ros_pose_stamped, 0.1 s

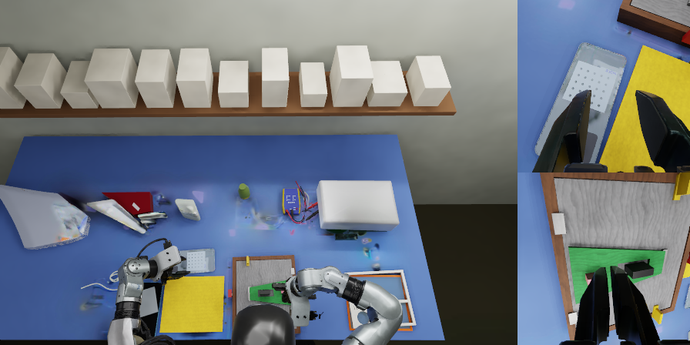R 177 -48 78, -15 29 -95, -3 96 29, 2. L 257 252 77, 24 -66 -71, -91 -40 6, 37. Camera 49 15 1095, 46 2 -89, 4 -100 -1
right_pose: {position: {x: 0.1766, y: -0.0480, z: 0.0778}, orientation: {x: 0.028, y: -0.986, z: -0.147, w: 0.071}}
right_gripper: {position: 0.0025}
left_pose: {position: {x: 0.2565, y: 0.2519, z: 0.0772}, orientation: {x: 0.782, y: -0.496, z: 0.300, w: 0.231}}
left_gripper: {position: 0.0369}

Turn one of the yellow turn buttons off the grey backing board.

right_pose: {position: {x: 0.1374, y: 0.0047, z: 0.0819}, orientation: {x: 0.034, y: -0.978, z: -0.066, w: 0.195}}
right_gripper: {position: 0.0180}
left_pose: {position: {x: 0.2647, y: 0.2552, z: 0.0841}, orientation: {x: 0.781, y: -0.495, z: 0.316, w: 0.213}}
left_gripper: {position: 0.0361}
